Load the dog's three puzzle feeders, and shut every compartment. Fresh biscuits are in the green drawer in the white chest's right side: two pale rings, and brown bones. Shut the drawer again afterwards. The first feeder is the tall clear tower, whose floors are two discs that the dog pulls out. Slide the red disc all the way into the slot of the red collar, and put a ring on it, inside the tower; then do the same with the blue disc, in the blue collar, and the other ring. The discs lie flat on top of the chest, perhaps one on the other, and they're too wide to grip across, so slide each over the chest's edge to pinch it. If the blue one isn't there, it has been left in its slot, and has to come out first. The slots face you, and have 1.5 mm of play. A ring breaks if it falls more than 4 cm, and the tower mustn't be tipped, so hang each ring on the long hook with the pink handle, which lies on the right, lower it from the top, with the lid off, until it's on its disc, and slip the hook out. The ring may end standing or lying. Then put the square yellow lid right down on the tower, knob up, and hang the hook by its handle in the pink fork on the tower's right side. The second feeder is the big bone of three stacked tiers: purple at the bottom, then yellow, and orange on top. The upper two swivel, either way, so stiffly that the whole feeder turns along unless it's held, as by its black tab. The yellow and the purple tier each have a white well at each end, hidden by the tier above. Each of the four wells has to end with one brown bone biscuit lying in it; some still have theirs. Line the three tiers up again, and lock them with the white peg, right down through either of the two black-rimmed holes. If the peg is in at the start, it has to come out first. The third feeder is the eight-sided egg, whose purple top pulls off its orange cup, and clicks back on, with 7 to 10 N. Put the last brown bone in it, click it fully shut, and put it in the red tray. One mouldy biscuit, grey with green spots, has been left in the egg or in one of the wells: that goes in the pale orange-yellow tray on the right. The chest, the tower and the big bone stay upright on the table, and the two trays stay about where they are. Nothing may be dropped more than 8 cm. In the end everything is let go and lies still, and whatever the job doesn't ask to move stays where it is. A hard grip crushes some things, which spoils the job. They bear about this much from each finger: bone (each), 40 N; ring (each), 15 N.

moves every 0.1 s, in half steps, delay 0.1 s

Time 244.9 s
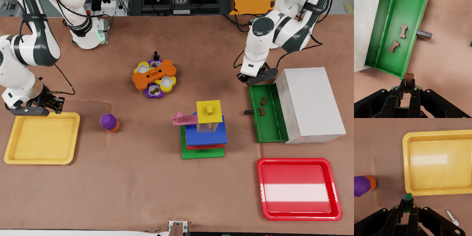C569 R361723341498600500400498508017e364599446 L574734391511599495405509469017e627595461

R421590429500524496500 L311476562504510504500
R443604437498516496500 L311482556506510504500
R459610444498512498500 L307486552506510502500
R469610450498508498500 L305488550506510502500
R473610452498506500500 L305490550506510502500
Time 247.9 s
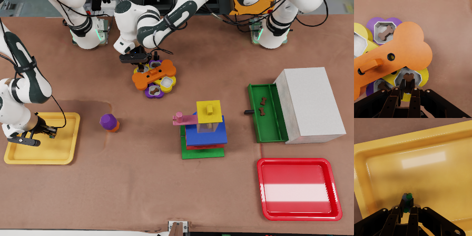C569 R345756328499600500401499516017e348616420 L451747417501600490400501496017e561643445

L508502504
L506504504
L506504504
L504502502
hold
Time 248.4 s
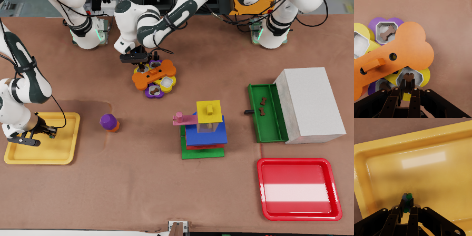C569 R345756327499600500401499516017e348616420 L452748417502600490400502496017e561643445

hold
hold
hold
hold
hold
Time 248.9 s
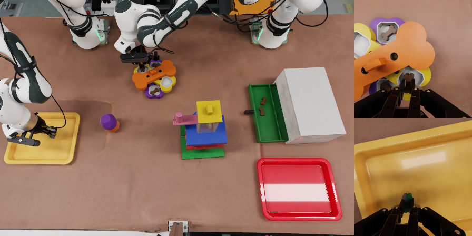C569 R345756327499600500401499517017e348616420 L452747417502600490400502496017e562642445

hold
L496502502
L496502502
L496502502
L498502502
hold
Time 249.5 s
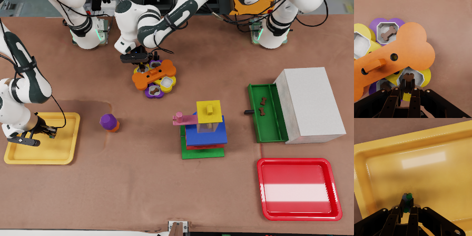C569 R345756327499600500401499516017e348616420 L452747417502600490400501496017e562642445

hold
R500510498 L498506502
R500518498 L496510502
R500526498 L496514502
R500532498 L496518500
R498530496 L496522500
R496524494 L494526500
R494516494 L494528498
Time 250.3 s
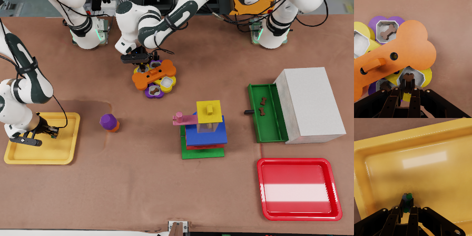C569 R346759328501600500401501517017e347617419 L452749418502600491400501496017e562642445

R492512494 L492530498
R492508492500500502523 L492526496
R492508492500500502523 L492520496
R494508492500500502523 L492516496
R496508492500500502511 L492514498
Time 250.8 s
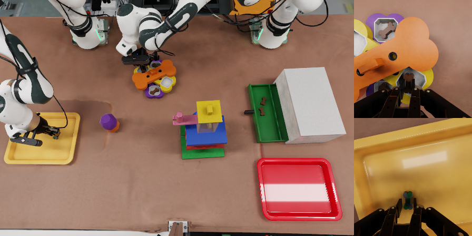C569 R346760328500600500401500517040e347618419 L452751418502600491400501496017e561643445

R498506492 L492512498
R500504492 L492512498
R502500494 L492510498
R502500496 L492506498
L492504498
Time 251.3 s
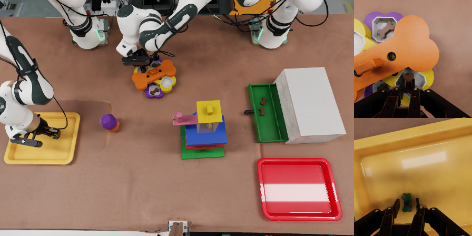C569 R346761327500600499401500517040e347618418 L452753417501600492400501496017e561644444

L492498498
L496498500
hold
hold
L504500498500502498511
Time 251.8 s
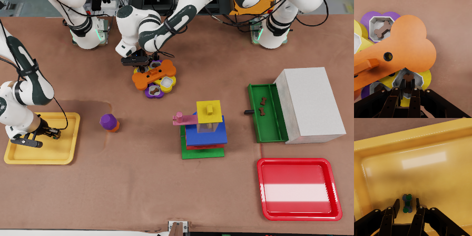C569 R346761327500600499401500517040e347618418 L451753418501600491400500496017e560645444

L504500498500502498511
L504500498500502498511
hold
hold
hold
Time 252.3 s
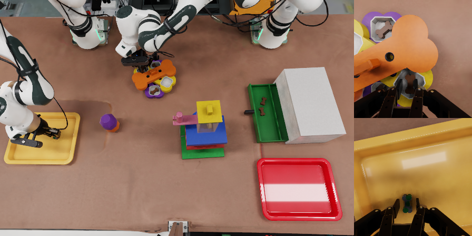C569 R346761327500600500401500517040e347618418 L452753417502600492400501496028e560645444

hold
hold
hold
hold
hold
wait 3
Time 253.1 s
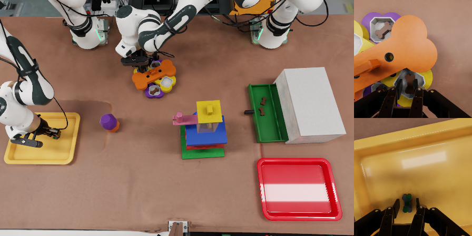C569 R346761327500600500401500517040e347618418 L451752417501600491400501497028e561645445

L500482500
L500466500
L500440500
L506420502
L522394500
L538374498
L594394487502504494500
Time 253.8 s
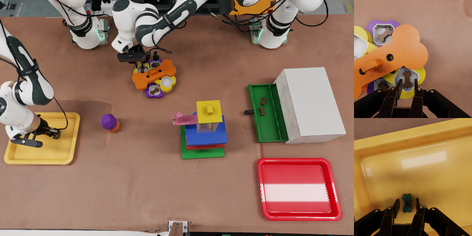C569 R346761327500600500401500517040e347618418 L449738416500599490400500498028e564639444

L646424476504510494500
L698462470508512492500
L728484467510514492500
L744494471510514492500
L746494479508514494500
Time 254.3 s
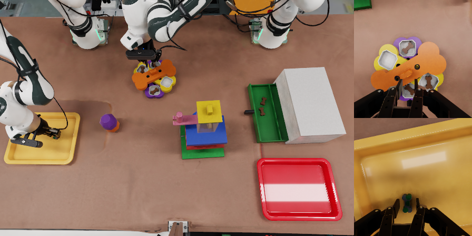C569 R346761327500600500401500517040e347618418 L476732406504600492400505507028e579621443

L744492485508514496500
L740490487508514496500
L738490485506512496500
L734492483506512498500
L730496481506512498500
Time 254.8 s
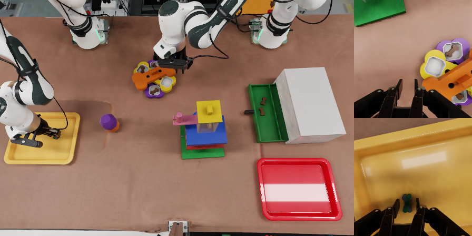C569 R346761327500600500401500517040e347618418 L509732399508600495402509518028e597607445

L728500477506512500500
L724502473504512500500
L720506473504512500500
L716508474504512500500
L712512474504512500500
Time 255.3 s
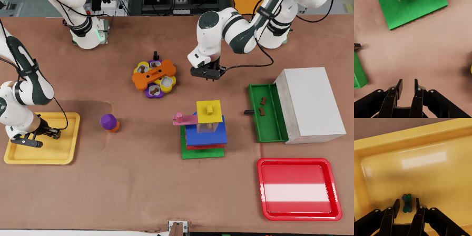C569 R346761327500600500401500517040e347618418 L546734388512599497405512529028e612599451

L708514472504512502500
L706516470504512502500
L704516470504512500500
L702518470502512500500
L690518472500512500512
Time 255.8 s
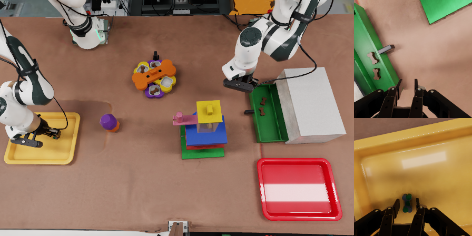C569 R345761327500600500401500517040e347618418 L585738376514599501409512539028e622597453

L678520476500512500512
L640536490500510500511
L604552503500508500500
L562568515
L534582520
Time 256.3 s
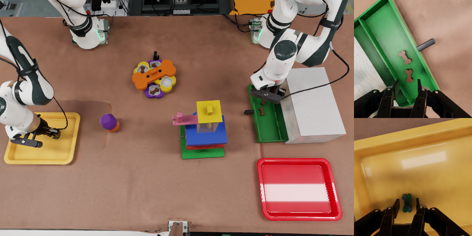C569 R345760327500600500401500517040e347618418 L606745370514599501411513544040e625597449

L520566522
L516546520
L516522518
L516506514
L516498512
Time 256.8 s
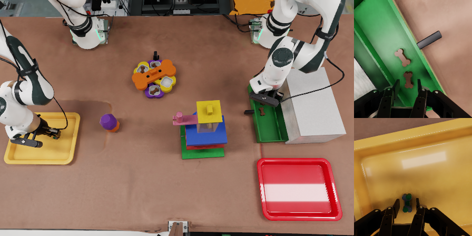C569 R345760327500600500401500517040e347618418 L607752372515599502412512546040e623599444

L516498512
L514498512
L510498514
L504496516
L500494512
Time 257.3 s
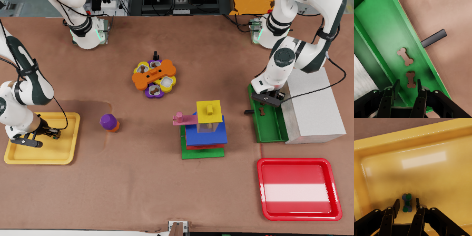C569 R346761327500600500401500517040e347618418 L609753372514599501412512545040e624599444

L498492508
L498492504
L498494502
hold
hold
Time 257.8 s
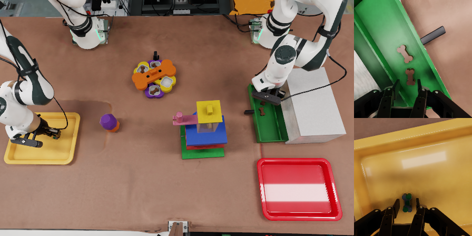C569 R346761327500600500401500517040e347618418 L609752373514599500411512544040e624598445

hold
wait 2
R500484500 L496506496500494500500
R500470500 L494512494498490500500
R500438500 L494520494498488500500
R500412502 L494530494500490500500
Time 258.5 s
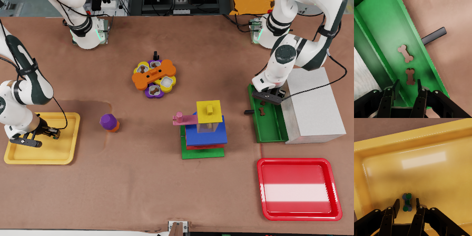C569 R345756327499600500401499517040e348615421 L609752373514599500409513540040e624598445

R504376502 L496540494
R506348504 L498548494
R528334512504482496500 L498548492
R548330515506466496500 L500544492
R572362519508448494500 L502536490
